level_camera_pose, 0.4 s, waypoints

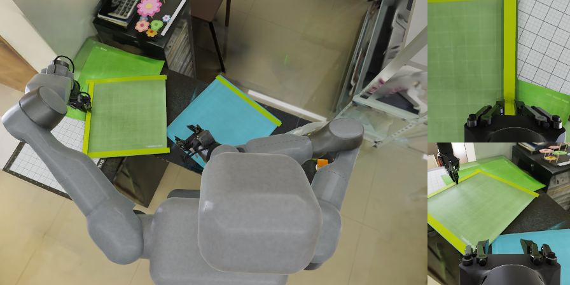R -106 1077 389, -51 68 53, 72 0 69, 59. L -512 1192 522, 0 100 0, -100 0 -4, 18. Camera 1209, 1 95 31, 100 -1 0
R474769347449568553572500569059 L372798380500600500400500496018

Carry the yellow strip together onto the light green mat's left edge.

R474769347449568553572500570060 L372798381500600500400500496005
